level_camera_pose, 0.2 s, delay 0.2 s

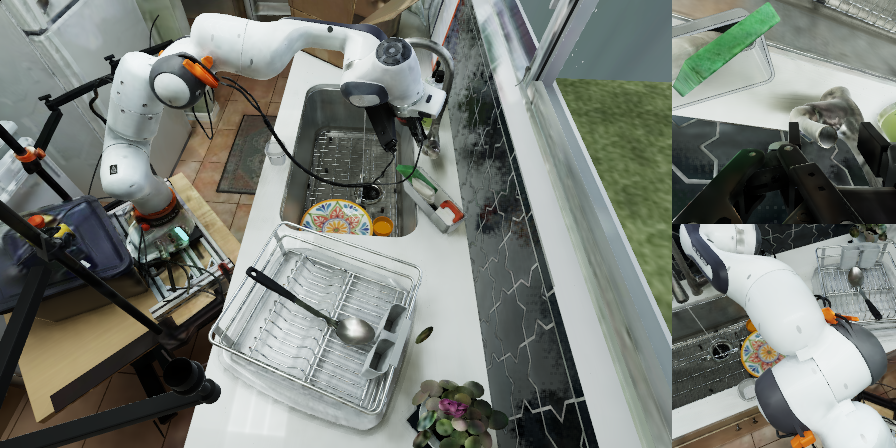R 224 685 777, 34 90 29, -29 -19 94, 48. Camera 849, -1 82 57, 100 1 0
R556671444534590529471481594048

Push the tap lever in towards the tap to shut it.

R558670445536588530472479594048
